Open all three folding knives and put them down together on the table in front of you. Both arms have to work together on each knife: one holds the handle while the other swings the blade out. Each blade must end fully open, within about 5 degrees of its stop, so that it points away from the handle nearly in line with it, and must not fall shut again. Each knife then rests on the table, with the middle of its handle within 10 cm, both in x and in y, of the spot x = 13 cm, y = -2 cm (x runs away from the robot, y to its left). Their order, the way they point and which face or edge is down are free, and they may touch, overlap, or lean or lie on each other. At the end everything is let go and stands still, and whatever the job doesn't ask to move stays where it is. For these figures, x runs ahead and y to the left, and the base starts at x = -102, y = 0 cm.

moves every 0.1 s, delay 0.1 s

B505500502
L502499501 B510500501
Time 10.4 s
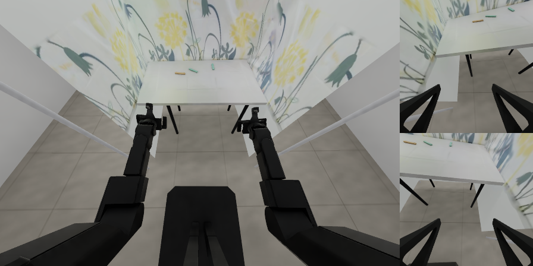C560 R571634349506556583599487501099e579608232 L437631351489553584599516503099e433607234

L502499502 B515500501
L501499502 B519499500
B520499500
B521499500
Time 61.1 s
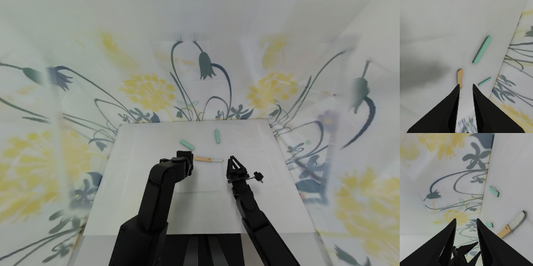C560 R536625290483503598501600497038e579595180 L488639293516586549501450587024e450608206

hold
hold
R496502503500495495511 L493500500500500500515
R491503505499492489511 L486500500500500500515
R486503508500490486506 L482500500501500501509
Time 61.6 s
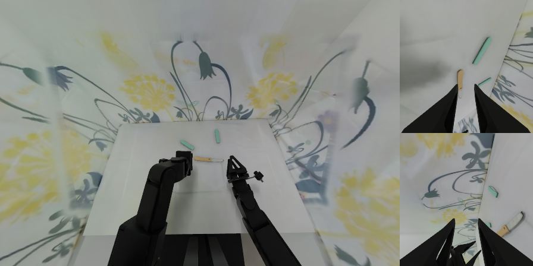C560 R536626291479506598510599496048e580596181 L485639293516586549501450587038e448608206

R479501509500488486500 L485500500
R473504511499488486500 L489500499
R472503513500488486500 L489501499
R469504514500488487500 L491501498
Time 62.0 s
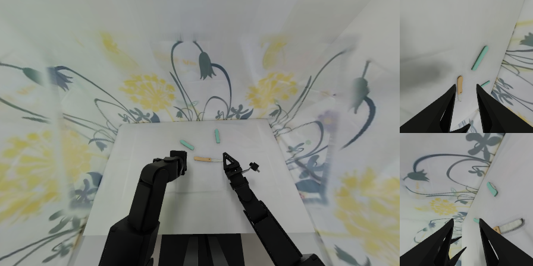C560 R527629296465514593533594498048e583598189 L480639294516585550501449586039e444607206

R470505514500488487500 L491501498e500499496
R469507513499487486500 L496501498e503500496
R469509513499487486500 L500501497
R470509512500488487500 L505501496
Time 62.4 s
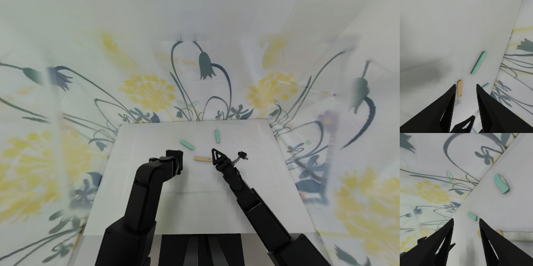C560 R516631302454523586552585505048e583602200 L476639294514585550502449586039e442607205

R471512512499488486500 L504501497
R472514510498487486500 L504501497
R472515509498487486500 L504501497
R475515508498487485500e492505528 L504501497
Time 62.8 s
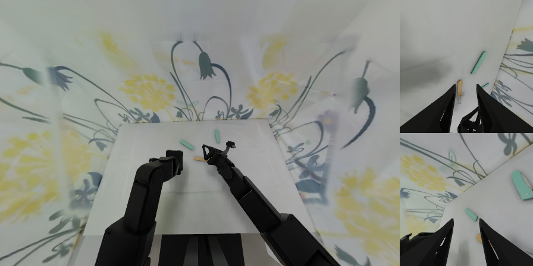C560 R506633308445533577567572516048e582605212 L476639294514585550502449586039e442607205

R476516506498487486500e492504527 L504501499
R478516505498488487500 L503500500
R477515504498487486500
R480514504498487486500
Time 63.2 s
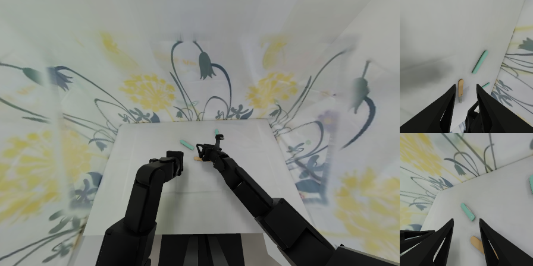C560 R500637311441547566577556529048e581606225 L477639294515586550501450586039e443607205

R482514504498487486500
R485515503498487486500
R486515502498487486500
R488515501498486485500
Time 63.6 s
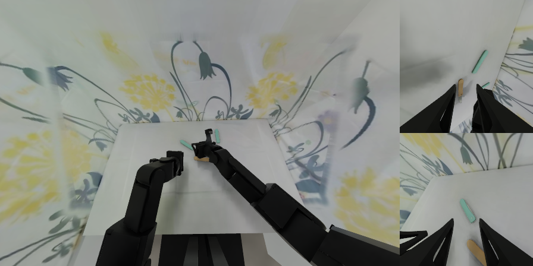C560 R494640314440559554580541543048e580605237 L477639294515585550501450586039e443607205

R490515501499486485500
R493515502499487485500
R495517500498487485500
R496516499498486485500
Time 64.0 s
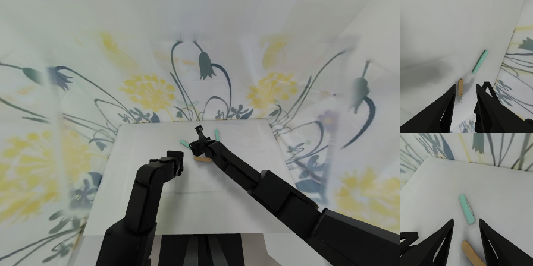C560 R490643315444571543577526558048e580602249 L477639294515585550501450586039e443607205

R497516499498486485500
R498515500499486485500
R499515500499486485500
R499514499499486485500
